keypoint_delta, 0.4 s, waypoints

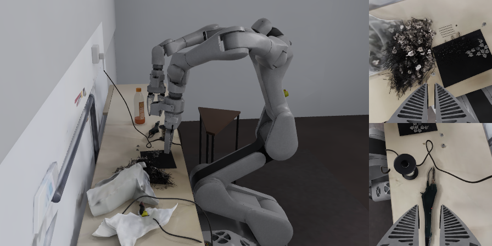R -163 716 2114, -7 97 -22, -100 -5 7, 49. L -73 704 1598, -14 99 3, 22 0 98, 15. Camera 816, 0 34 94, 100 0 0

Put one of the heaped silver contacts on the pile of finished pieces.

R500500500504500500495500500 L502499499502501505499501496
